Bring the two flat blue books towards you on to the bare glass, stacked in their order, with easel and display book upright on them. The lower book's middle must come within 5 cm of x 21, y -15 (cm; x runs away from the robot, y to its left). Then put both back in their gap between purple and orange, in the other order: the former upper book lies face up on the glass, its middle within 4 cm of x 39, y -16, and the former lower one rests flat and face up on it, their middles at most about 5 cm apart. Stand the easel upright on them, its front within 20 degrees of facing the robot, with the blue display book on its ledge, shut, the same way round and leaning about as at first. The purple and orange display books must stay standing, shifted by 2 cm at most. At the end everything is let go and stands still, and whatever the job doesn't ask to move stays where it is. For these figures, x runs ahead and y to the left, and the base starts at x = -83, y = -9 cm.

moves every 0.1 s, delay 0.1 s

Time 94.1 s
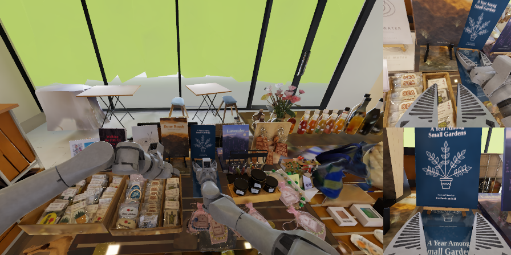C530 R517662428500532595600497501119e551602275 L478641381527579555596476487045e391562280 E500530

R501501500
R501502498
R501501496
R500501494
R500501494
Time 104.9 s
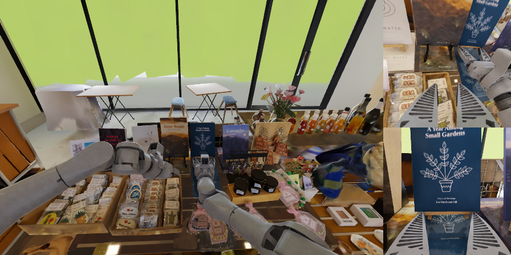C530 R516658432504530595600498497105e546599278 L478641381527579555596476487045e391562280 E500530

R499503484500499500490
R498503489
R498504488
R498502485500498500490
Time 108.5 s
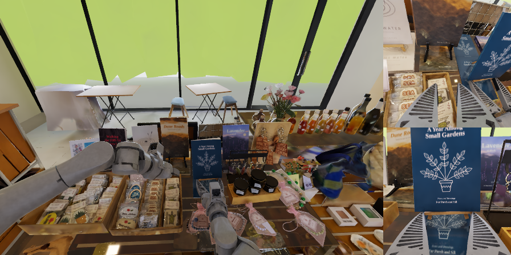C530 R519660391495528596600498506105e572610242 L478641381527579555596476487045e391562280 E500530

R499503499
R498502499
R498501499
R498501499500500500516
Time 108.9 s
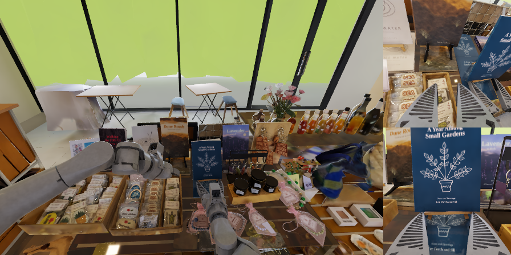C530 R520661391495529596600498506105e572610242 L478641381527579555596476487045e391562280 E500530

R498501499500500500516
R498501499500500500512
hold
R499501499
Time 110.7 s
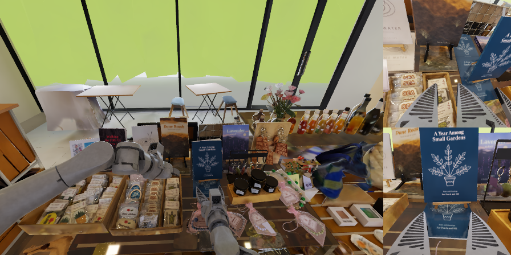C530 R518661379495536593600499506100e576610234 L478641381527579555596476487045e391562280 E500530

R502500487496500500491e495499484
R499502486496500501500
R500501489496500501500
R502502491497501500491
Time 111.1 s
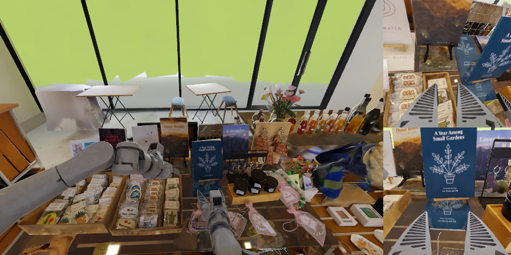C530 R518660373495541591600500506090e575609229 L478641381527579555596476487045e391562280 E500530

R503501492497501500491
R501502492e493499489
R502502493498500500500e491500489
R500504491497500500500
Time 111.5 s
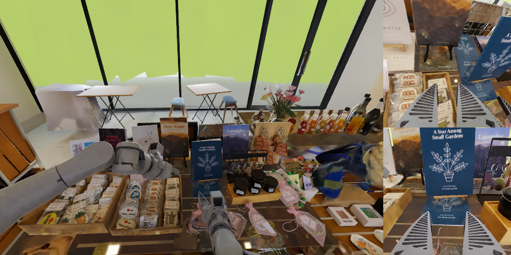C530 R519661371496543590600499505081e574609227 L478641381527579555596476487045e391562280 E500530

R501502494
R502500496498501500500
R503502496498501501490
R502503497498501501490
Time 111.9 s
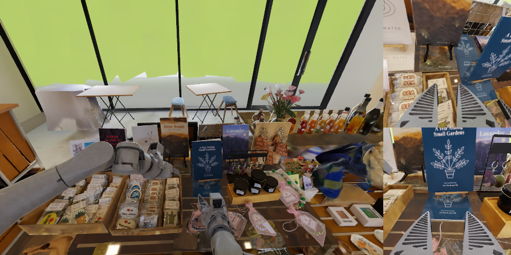C530 R518661368496545589600499505078e573609224 L478641381527579555596476487045e391562280 E500530

R502503498e492500493
R502502498e491500493
R501504496
R502503497498500500500
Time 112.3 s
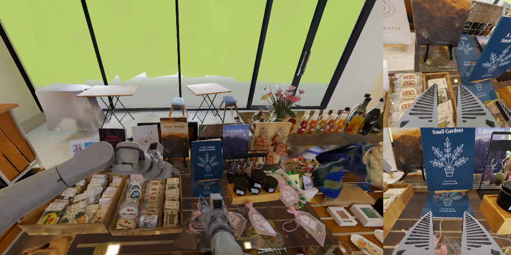C530 R518662367496546588600500504070e571609223 L478641381527579555596476487045e391562280 E500530

R503502499
R502503498
R502503498498501500500
R502503498e493500495
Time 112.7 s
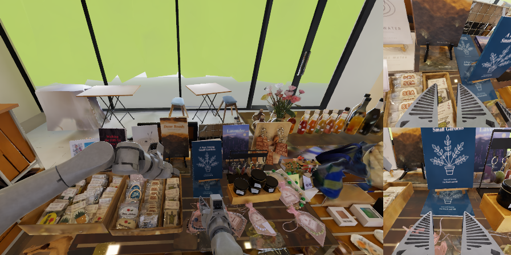C530 R519663367496548588600500504070e571609222 L478641381527579555596476487045e391562280 E500530

R501503498e493499495
R501503497
R502504497498500500500
R502502499
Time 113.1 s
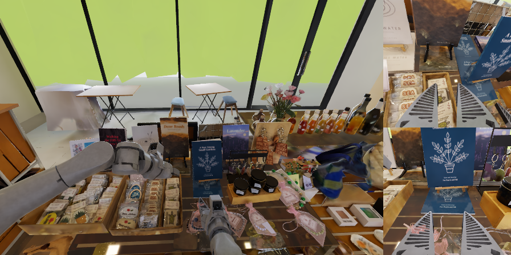C530 R518664366497549587600500504070e569609221 L478641381527579555596476487045e391562280 E500530

R502501500
R502500500
R503500501
hold
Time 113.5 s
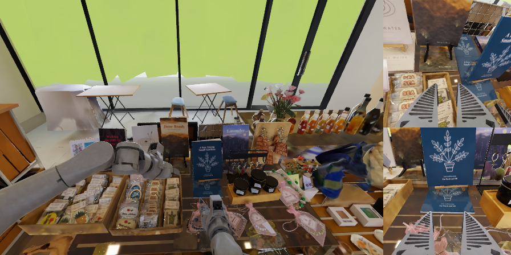C530 R519664366497550587600500504070e569609221 L478641381527579555596476487045e391562280 E500530

hold
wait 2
R498501504500501500500
R496502509500502500500
R497502511
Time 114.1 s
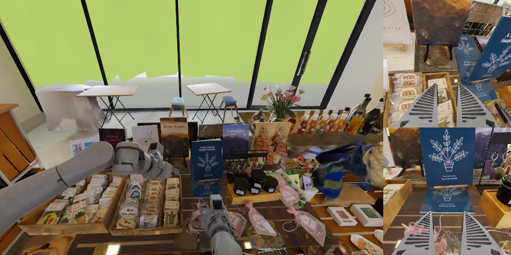C530 R519665367497550586600500503070e568609222 L478641381527579555596476487045e391562280 E500530

R497500510
R497500510
R497500511
R498500513e491501507
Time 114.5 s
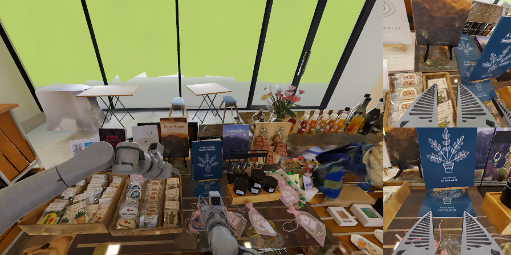C530 R518665371498550587600500502070e566610225 L478641381527579555596476487045e391562280 E500530

R499500515e490502509
R500500510
R501500511
R501501514
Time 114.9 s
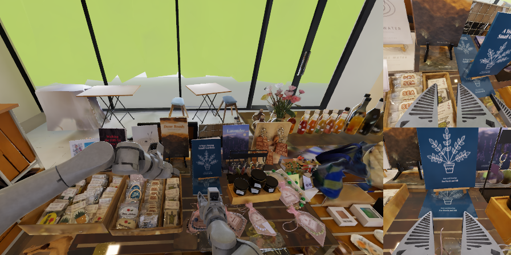C530 R518665375498550586600501502070e563610228 L478641381527579555596476487045e391562280 E500530

R501501511
R500500511
R500500513
R501500510
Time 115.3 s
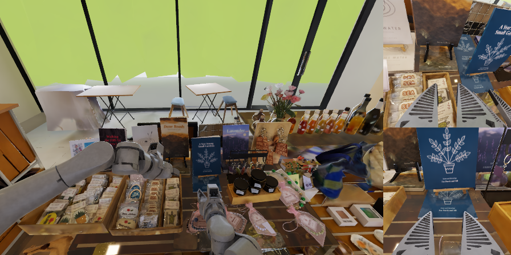C530 R518665379498550587600500502070e562611232 L478641381527579555596476487045e391562280 E500530

R501501511
R500501514
R500500511
R500500511
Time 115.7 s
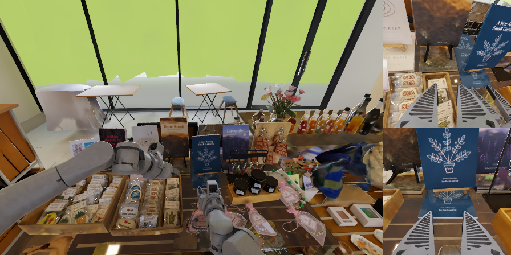C530 R518665383498550587600500502070e561611235 L478641381527579555596476487045e391562280 E500530

R501501514
R501500511
R501500510
R500500512
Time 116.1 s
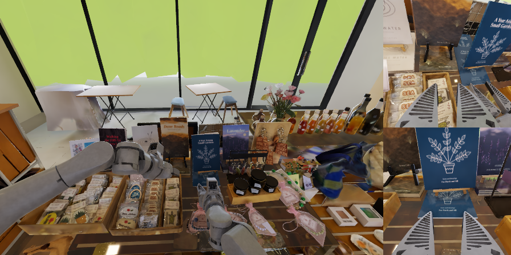C530 R518665387498550587600500502070e560611239 L478641381527579555596476487045e391562280 E500530

R500500511
R500500511
R501500511
R501499510
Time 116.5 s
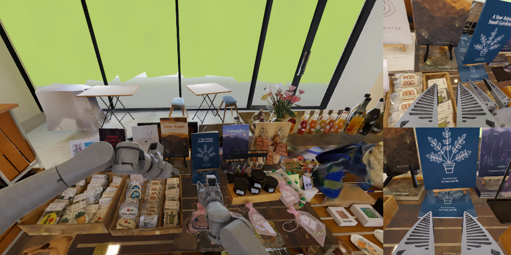C530 R517665392498550587600500502070e558611242 L478641381527579555596476487045e391562280 E500530

R501499508
R500500508
R500500508
R501500507
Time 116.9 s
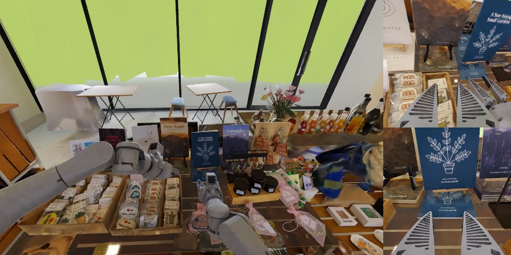C530 R517665394498550587600500502070e558611245 L478641381527579555596476487045e391562280 E500530

R501500507
R501500506
R500500506
R500500504
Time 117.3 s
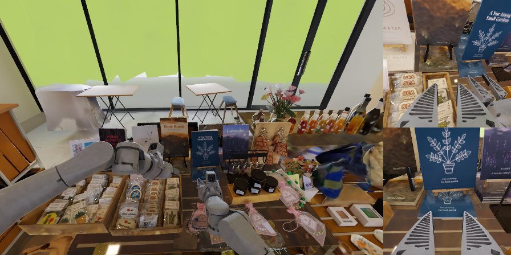C530 R517665396498550587600500502070e557610246 L478641381527579555596476487045e391562280 E500530

R501499501
R501499499
R501499498
R501500497
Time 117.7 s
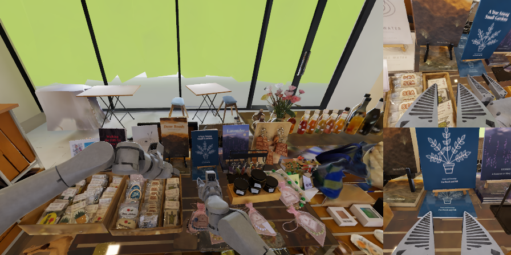C530 R517665396498550587600500502070e557610247 L478641381527579555596476487045e391562280 E500530

R501499497
R501499497503500500500
R501500497505500500500
R499501496505500500500
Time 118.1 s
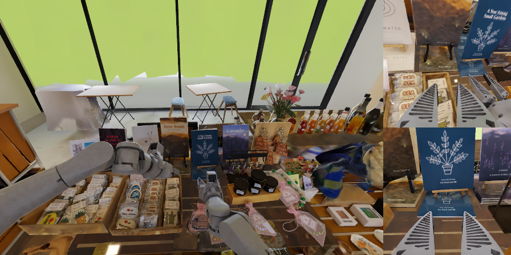C530 R518664396498548588600501502070e558611245 L478641381527579555596476487045e391562280 E500530

R498501495505500500500
R498501495505499499500
R498502495505499499500
R498501496504500500500
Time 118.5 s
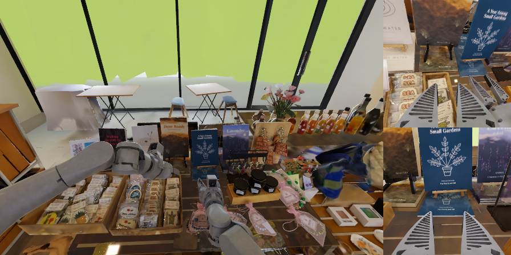C530 R518664395498541591600500502070e559611242 L478641381527579555596476487045e391562280 E500530

R497502497
R497501498
R497501499
R497500499
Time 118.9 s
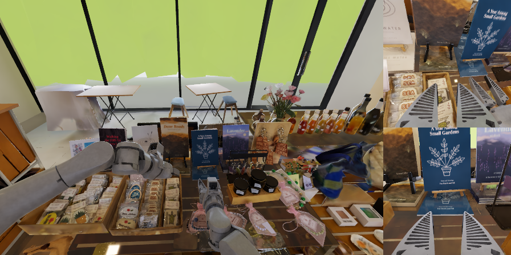C530 R519664394498539592600501501070e559611241 L478641381527579555596476487045e391562280 E500530

R497500499
R498500499
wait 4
R498501502501500500500
R496502505502500500500
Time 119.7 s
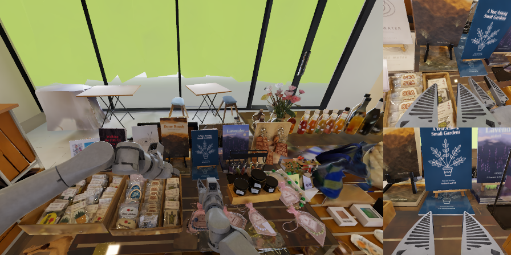C530 R518664394498539592600500502070e559611241 L478641381527579555596476487045e391562280 E500530

R497500508
R499498511
R500497513
R501497515
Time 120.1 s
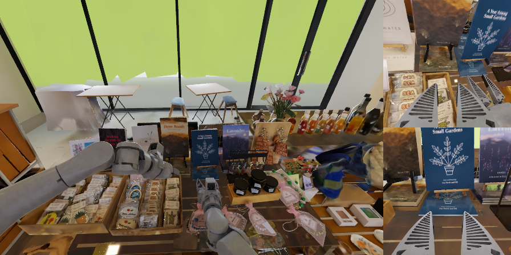C530 R517665396498538593600500502070e557611243 L478641381527579555596476487045e391562280 E500530

R502498514
R503498514
R503497513
R504497513
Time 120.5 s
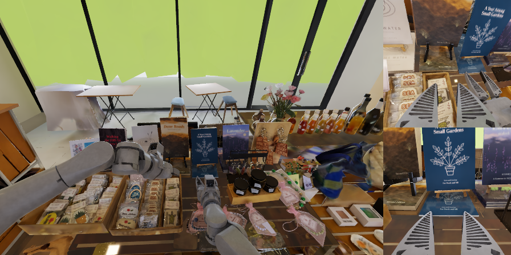C530 R516665400498537593600500503070e556610247 L478641381527579555596476487045e391562280 E500530

R504498512
R504498511
R504498510
R504498509
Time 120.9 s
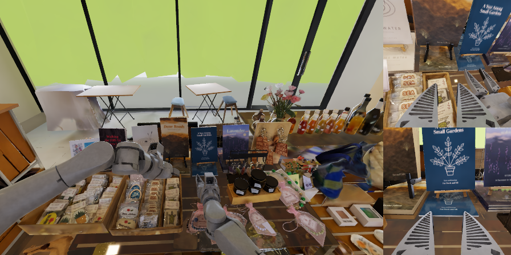C530 R516665403498537593600500503070e555610249 L478641381527579555596476487045e391562280 E500530

R504498509
R504498509
R504498508
R504498507
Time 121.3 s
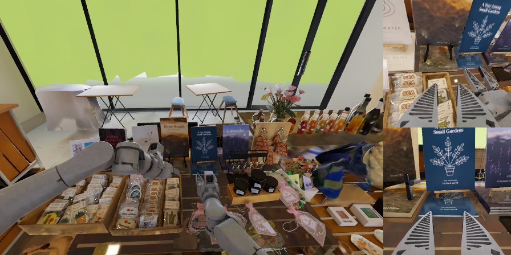C530 R516665406498537593600500503070e555610251 L478641381527579555596476487045e391562280 E500530

R504498506
R504498506
R504498506
R504498506
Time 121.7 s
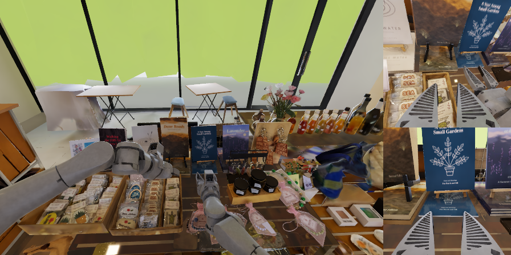C530 R516665407498537593600500503070e554609253 L478641381527579555596476487045e391562280 E500530

R504499506
R504499506
R504498506
R504498507
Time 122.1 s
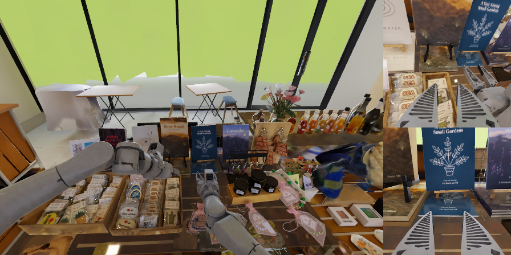C530 R516665408498537593600500503070e554609254 L478641381527579555596476487045e391562280 E500530

R504498507
R504498506
R504498506
R504499505
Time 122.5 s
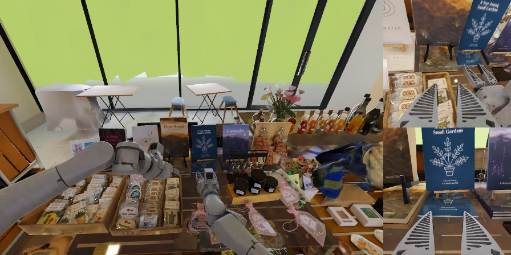C530 R517665410498537593600500503070e554609255 L478641381527579555596476487045e391562280 E500530

R504499504
R503498503
R503498503
R504498503
R503499502
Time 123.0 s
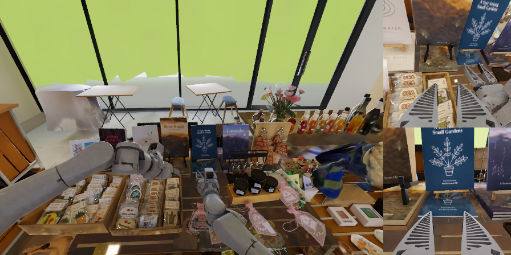C530 R517665410498537593600500502070e553609255 L478641381527579555596476487045e391562280 E500530

hold
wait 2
R500499497
R500499493
R501496490500500500517
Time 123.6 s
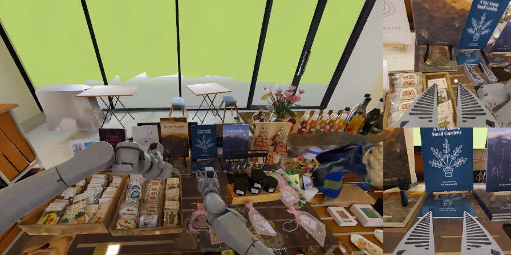C530 R517664410498537593600501502070e554609255 L478641381527579555596476487045e391562280 E500530

R501493489499500499517
R501491489499500500509
R500490489
R501494491
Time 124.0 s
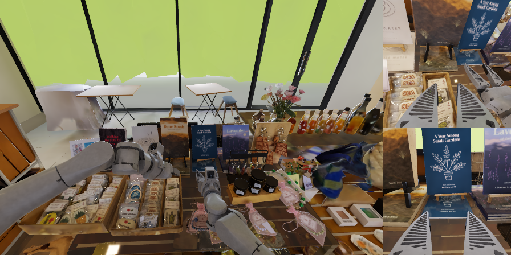C530 R517660407498537593600501502086e556610252 L478641381527579555596476487045e391562280 E500530

R501493493500500499517
R501490494500500499517
R500488494500500500509
R500488495
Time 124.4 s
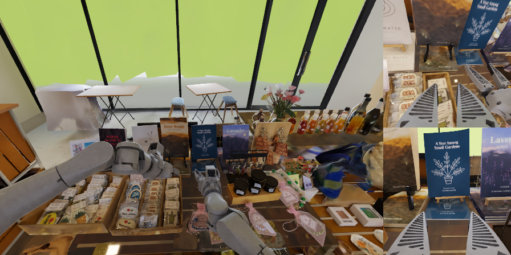C530 R517656405498537593600500502102e557610249 L478641381527579555596476487045e391562280 E500530

R500491495
R501490496500500500518
R501489496500500500518
R501487497500500500509
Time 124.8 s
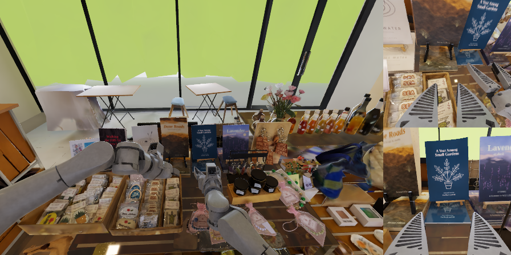C530 R517651404498537593600500502114e558610248 L478641381527579555596476487045e391562280 E500530

R500487497
R500490497
R500496497
R501501498
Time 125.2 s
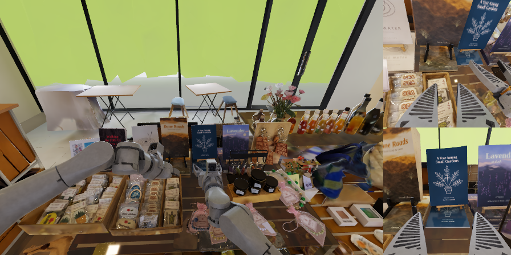C530 R517646403498536593600501502119e559610248 L478641381527579555596476487045e391562280 E500530

R501502498
R501502498
R500502499
R500502499
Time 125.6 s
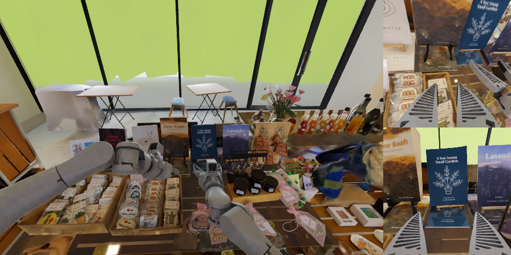C530 R517646403498537593600500502119e559610247 L478641381527579555596476487045e391562280 E500530

hold
hold
hold
hold
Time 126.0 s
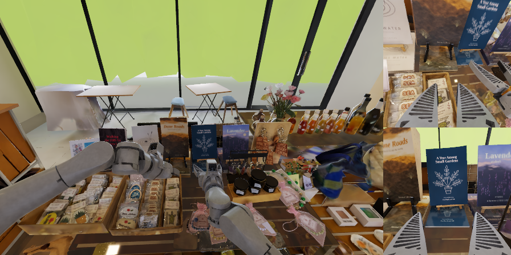C530 R518646403498537593600500502119e559611247 L478641381527579555596476487045e391562280 E500530

hold
hold
hold
hold
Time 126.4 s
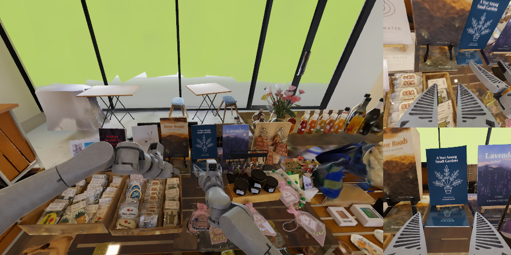C530 R518646403498537593600500502119e559611247 L478641381527579555596476487045e391562280 E500530

done
